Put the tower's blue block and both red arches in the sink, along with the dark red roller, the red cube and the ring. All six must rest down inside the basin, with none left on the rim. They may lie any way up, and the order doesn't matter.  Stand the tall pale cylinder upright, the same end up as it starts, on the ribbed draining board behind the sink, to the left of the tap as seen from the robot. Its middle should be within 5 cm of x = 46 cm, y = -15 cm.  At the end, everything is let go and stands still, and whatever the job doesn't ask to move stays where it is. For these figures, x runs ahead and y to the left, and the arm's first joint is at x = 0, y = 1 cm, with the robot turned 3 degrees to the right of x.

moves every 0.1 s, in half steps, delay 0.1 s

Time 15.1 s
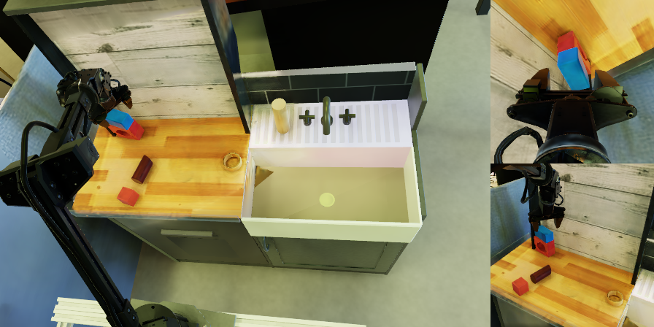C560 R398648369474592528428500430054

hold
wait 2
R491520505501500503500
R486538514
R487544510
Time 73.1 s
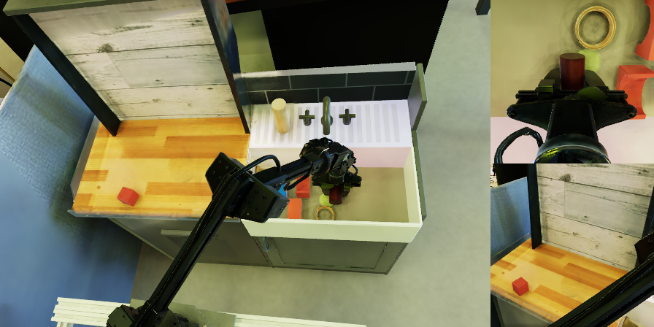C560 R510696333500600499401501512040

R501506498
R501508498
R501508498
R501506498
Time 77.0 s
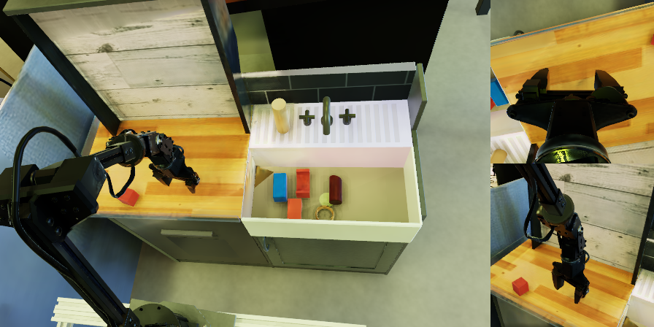C560 R431664330500600501406500533055

R421496493498500499500
R420494495498500499500
R422494496
R451496497
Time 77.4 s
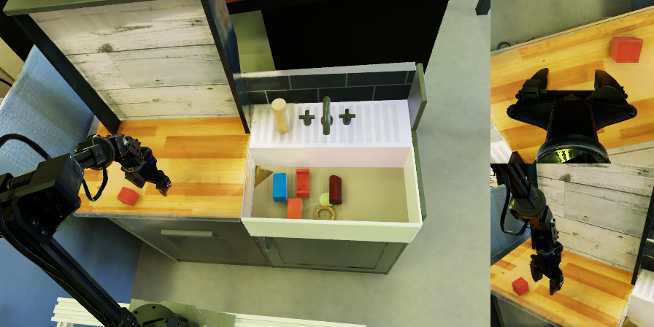C560 R417662330499600500407499536055

R458498496499498497500
R457498495
R454498496499500497500
R468500493
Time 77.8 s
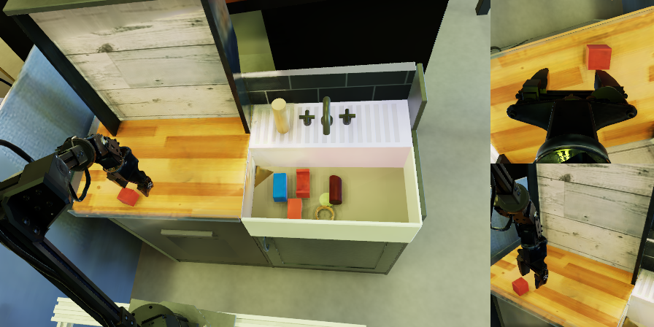C560 R408662330499600501407499538055

R476504496
R477504497501500498500
R480506496
R483506495
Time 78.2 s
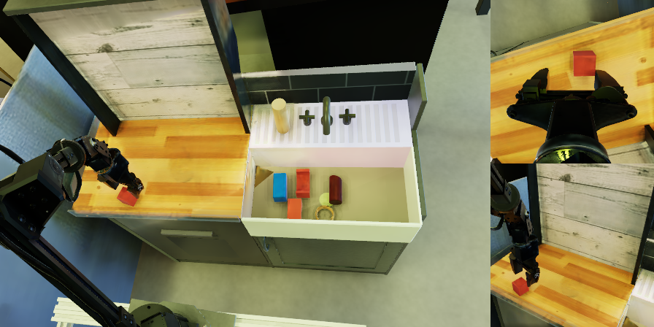C560 R403662330499600500408499538055

R483506495
R482504497
R481504499
R486504497501500498500
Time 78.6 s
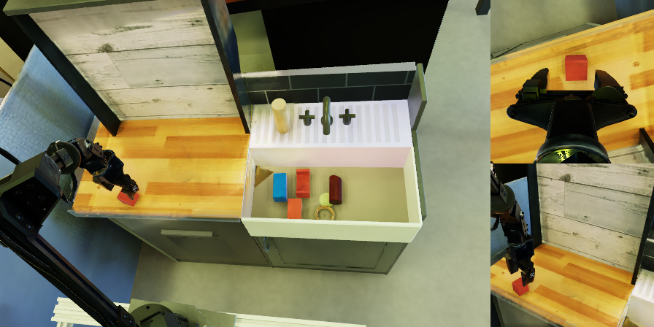C560 R400663330499600501408499538055

R493502495
R497500497
hold
hold
hold
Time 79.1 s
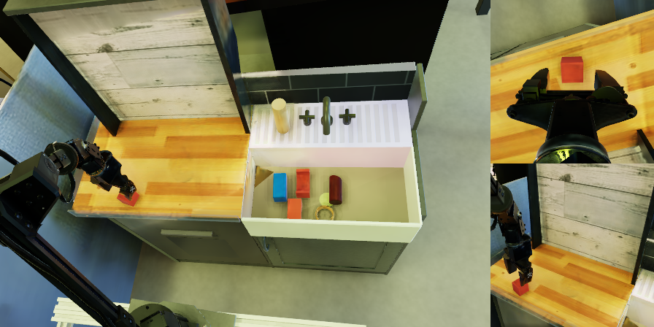C560 R399663330499600500408499539055

hold
hold
hold
hold
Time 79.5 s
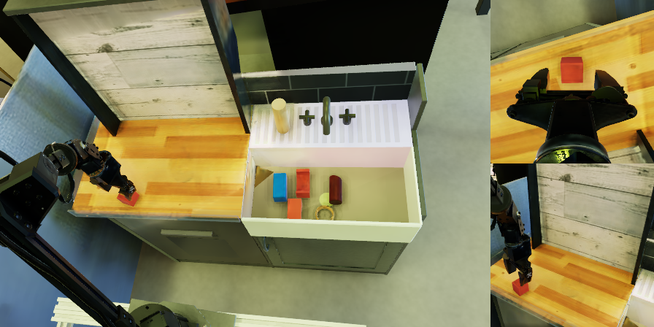C560 R399663330500600501408499538055

R502522496
R502544494498500499500
R503546493
R502536496
R498526499
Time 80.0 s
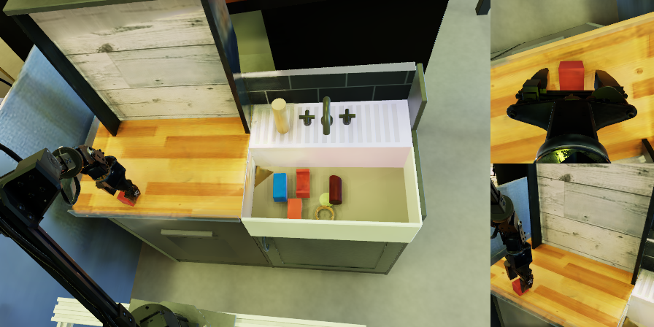C560 R399670330500600500408500538055

R498522499
R498512499499498502460
R501504498499500502460
R500500500499500502460
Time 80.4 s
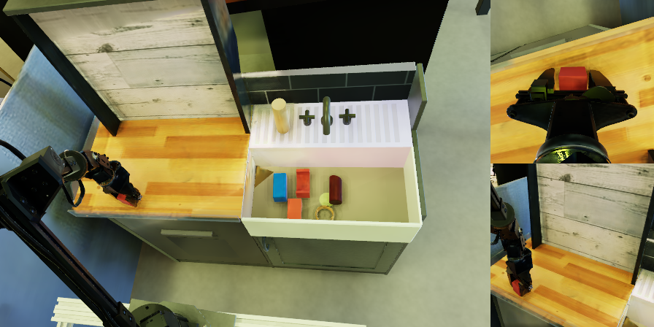C560 R399673329501600499408501538035

R500500500500500500472
R501502498500500500472
R500500500499500502472
R501486498
R505470498
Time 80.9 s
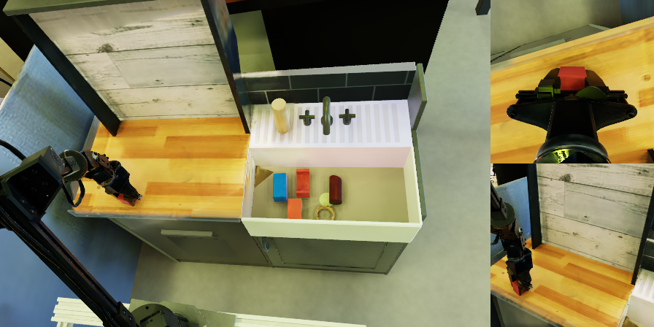C560 R399673329501600500407501538029

R503454503
R501440509504502500490
R499460508
R498480504
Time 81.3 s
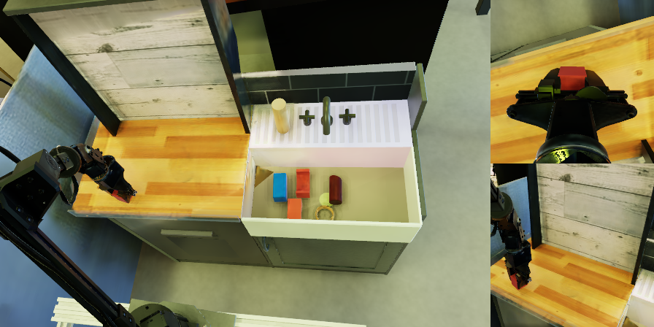C560 R399666329500600500407500537029

R501492503
R501494503
R501494503
R501494503
R501494503
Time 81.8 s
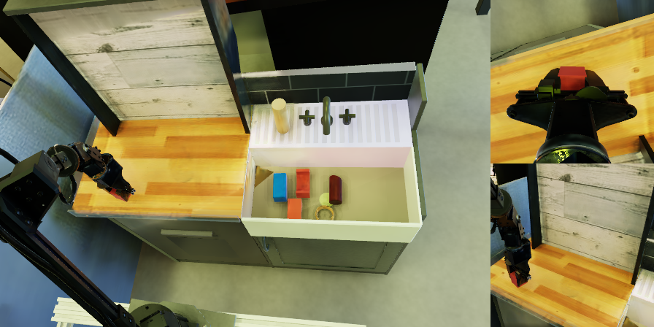C560 R399665329500600500407500538029

R501496503
hold
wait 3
R526502495
R555506492499498502490
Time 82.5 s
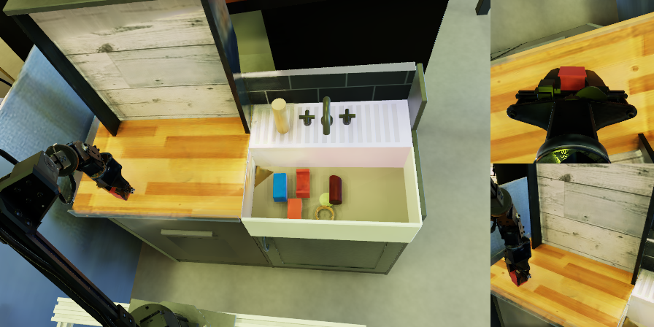C560 R399665330500600500408500538029

R572506488
R577506491
R577504491500500500490
R575504492
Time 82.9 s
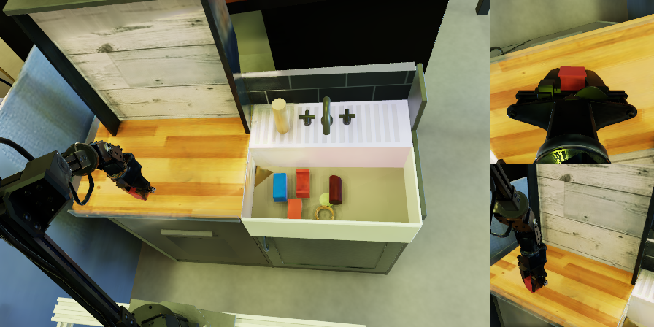C560 R413665328501600500406501534029

R575502490499500502490
R575502490499498502490
R575504490500500500490
R574504489
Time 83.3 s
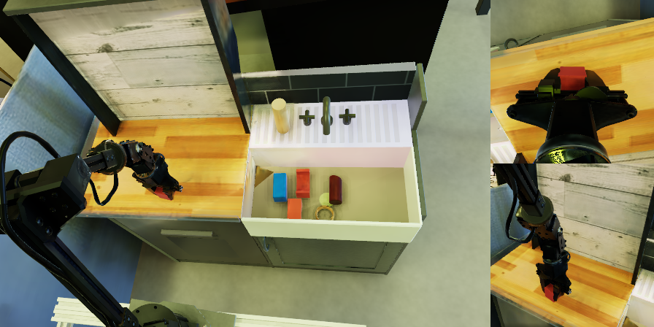C560 R427665327501600500405501531029

R574504487497500501490
R575504490499498502490
R574508489
R571510490499502502490
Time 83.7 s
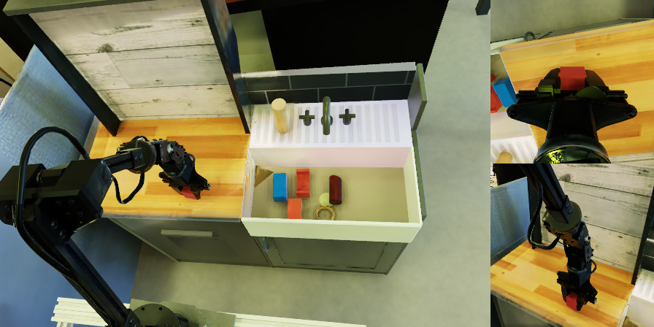C560 R441665326501600500404501527029

R572510488497500501490
R573508487497500501490
R572512482497500503490
R573514487497498501490
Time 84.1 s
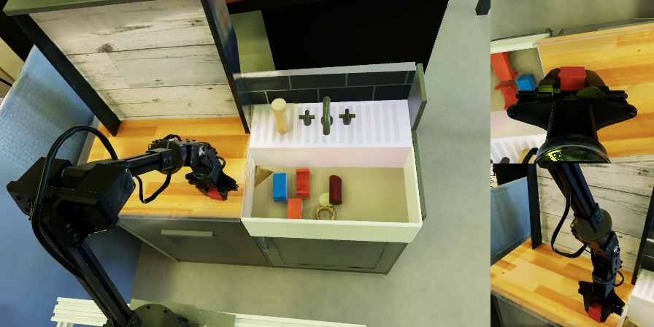C560 R453666325501600500403501524029

R574516489
R573518487499498502490
R571520486498498504490
R571522486497500503490
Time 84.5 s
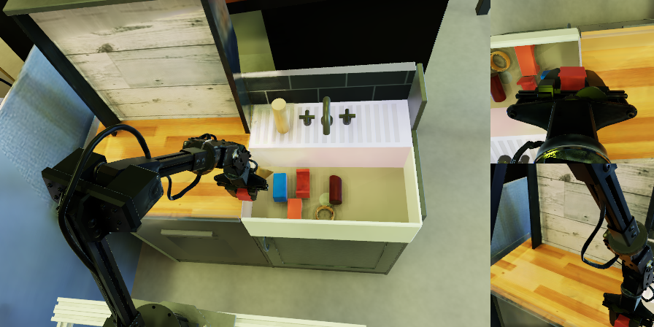C560 R469668323502600501402502519029

R569524485497500501490
R567526484499498502490
R569528485498498504490
R569530485497498503490
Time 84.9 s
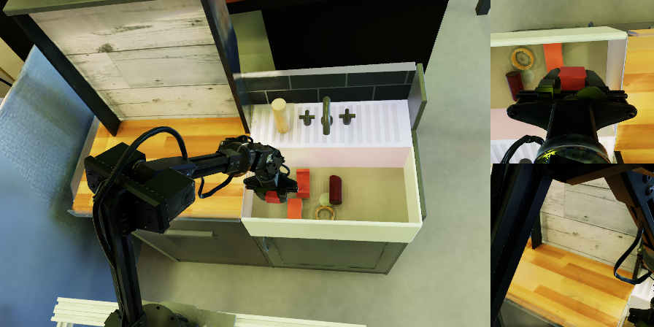C560 R482671322502600500401502516029

R565532484497498503490
R565532484497498501490
R565534484499498502490
R563534483
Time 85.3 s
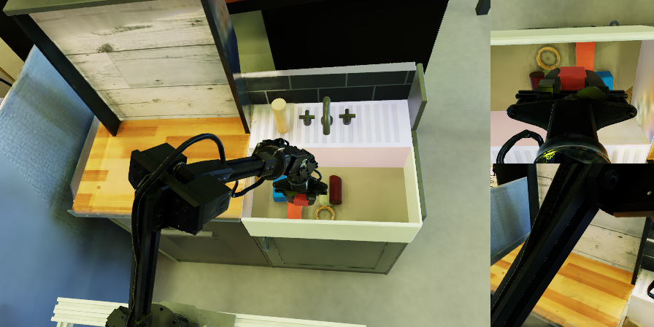C560 R494675321502600500401502514029

R563536483498498504490
R563536483
R561538484
R559540483497500503490
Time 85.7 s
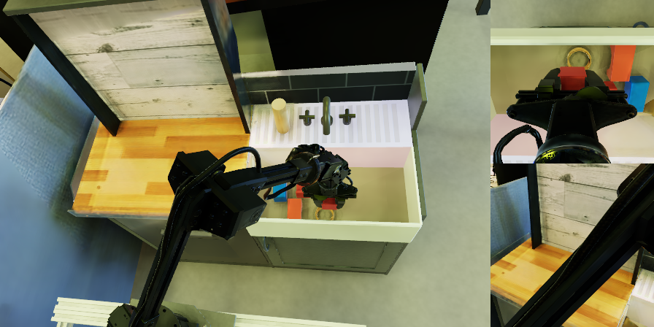C560 R507680320502600501401502512029

R534530486
R527534487
R526538489
R526540489
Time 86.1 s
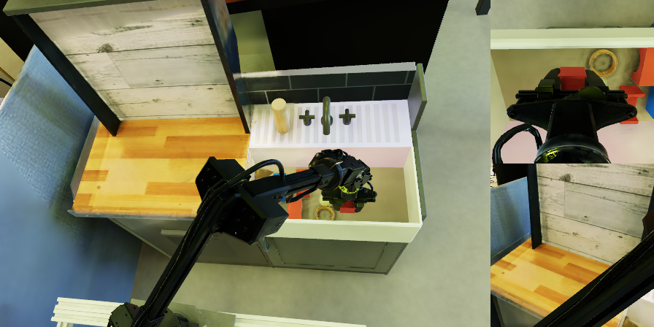C560 R515685319502600500401502512029

R515528489
R506526492
R500528494
R499530497500496500490
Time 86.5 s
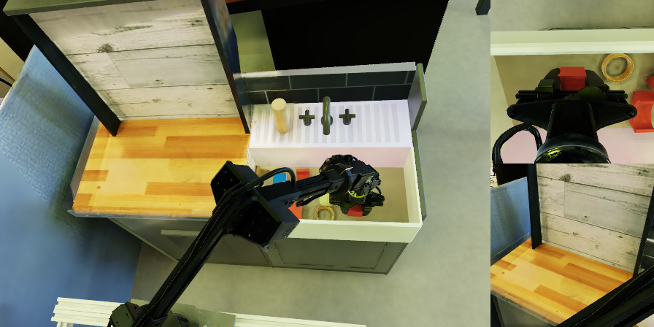C560 R518690319501600500401501513029

R498528495
R499524497
R501522498
R499524497
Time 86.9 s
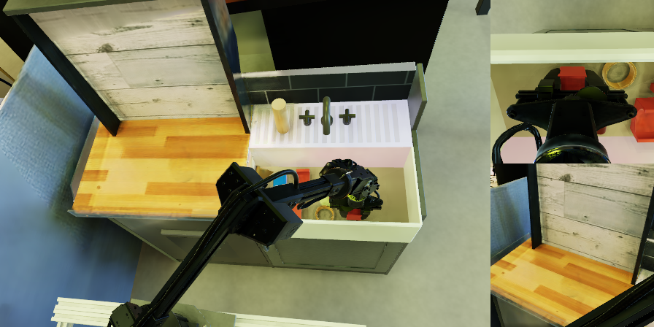C560 R518693319500600499401501512029

R497524497
R499516497502498501516
R499510497502498501516
R499508497500498500513
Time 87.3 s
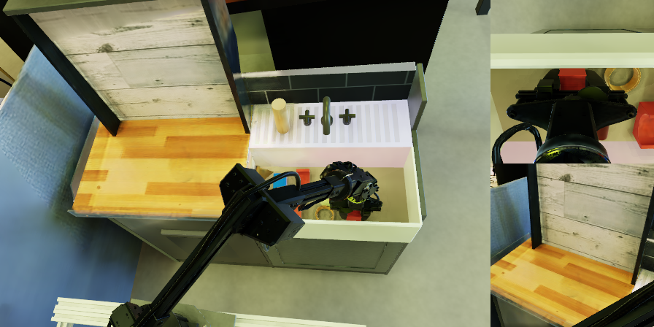C560 R518695318501600499401501512036

R499508497
R499508497
R496508498
R499506497
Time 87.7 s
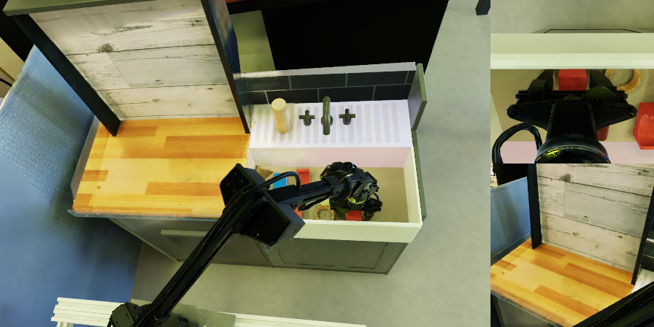C560 R518696318501600499401501511043

hold
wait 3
R499472497
R498444495499500502500
R500426496
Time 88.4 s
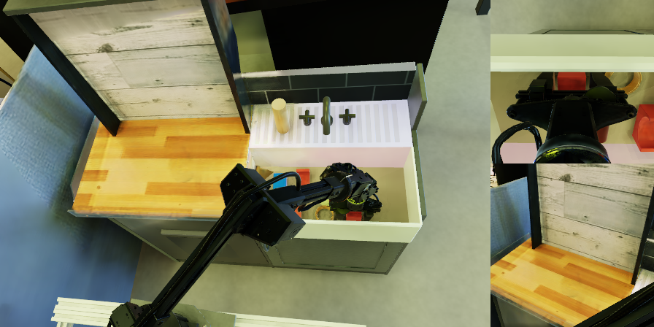C560 R518693318500600499401501510043

R504416500
R500420500500502500507
R498420499500502500507
R499420497500502500509
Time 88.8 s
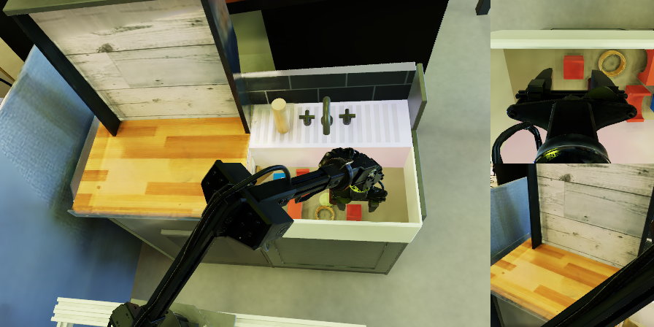C560 R518678318500600500401500511049

R498420499501502498506
R500422500
R502422501
R503450499
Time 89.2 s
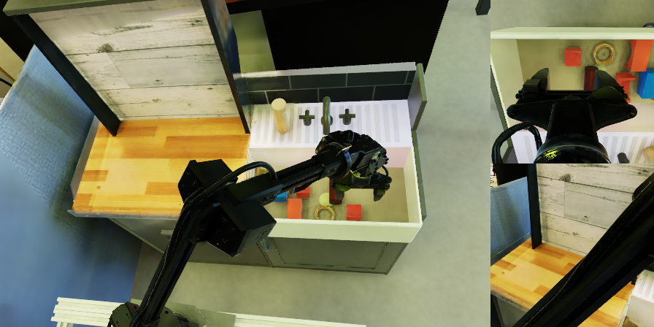C560 R518666318500600500401500511055

R503478499
R501492498
R499494497
R501494498
R499494497
R500494500
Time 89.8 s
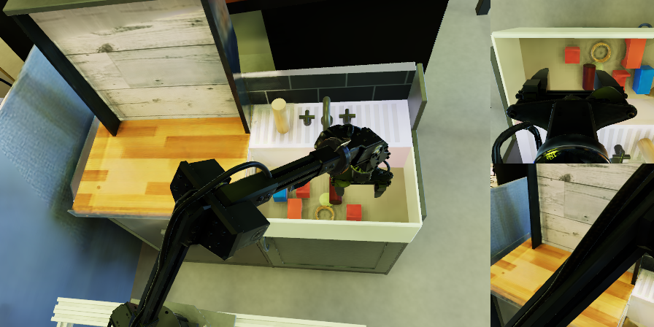C560 R518662318500600500401500511055

R500496500
hold
hold
hold
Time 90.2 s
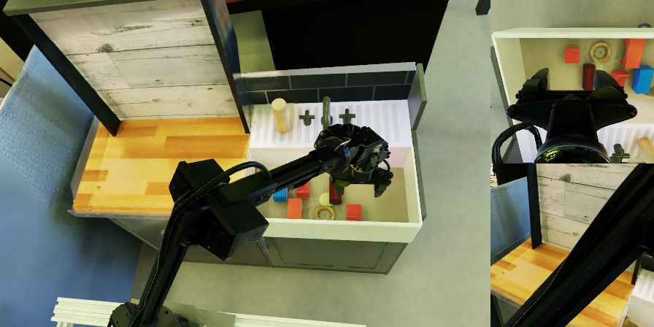C560 R518662318500600500401500511055

hold
hold
hold
hold
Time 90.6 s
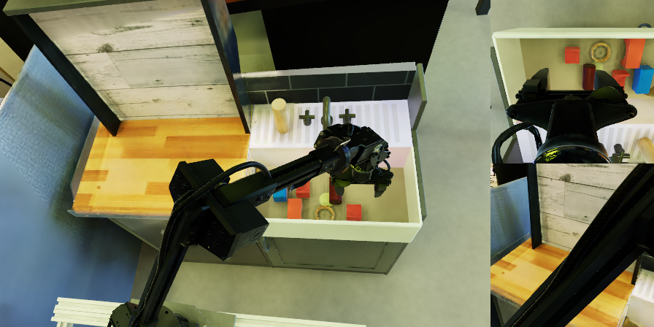C560 R518662318500600500401500511055

hold
hold
hold
hold
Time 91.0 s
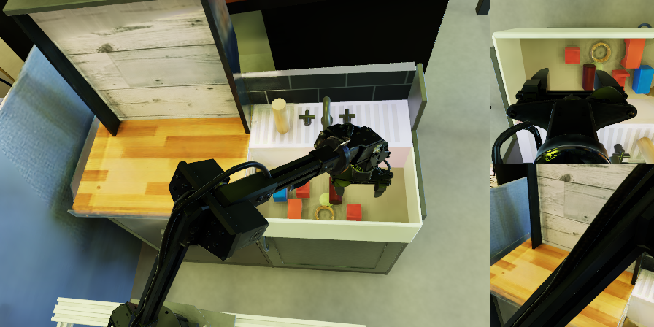C560 R518662318500600500401500511055

hold
hold
hold
hold
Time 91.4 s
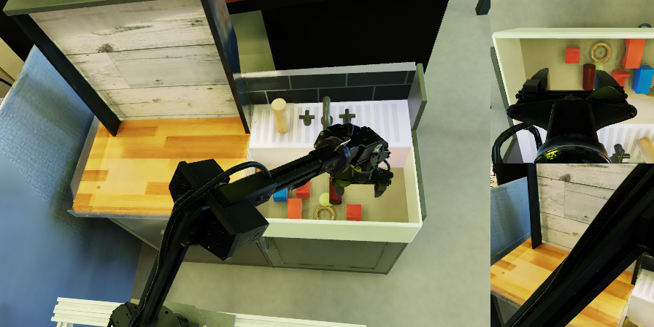C560 R518662318500600500401500511055

done
